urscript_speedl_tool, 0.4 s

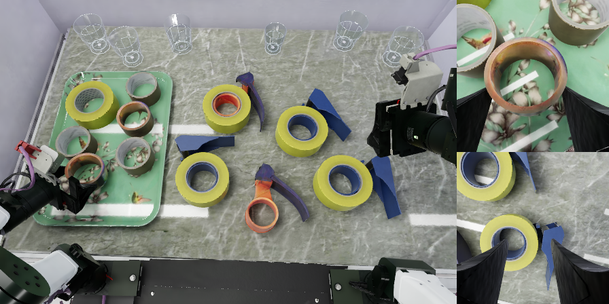R 302 546 272, -15 75 64, 97 0 23, 50. L -368 679 232, 42 49 76, 87 3 -50, 82. Camera 731, -1 92 40, 100 2 0

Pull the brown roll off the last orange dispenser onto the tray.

speedl(in_tool([0.000, 0.000, 0.000, 0.00, 0.00, 0.00]), a=5) # right
rq_move(107) # right
speedl(in_tool([0.001, -0.001, -0.001, 0.01, 0.00, 0.00]), a=5) # left
rq_move(62) # left
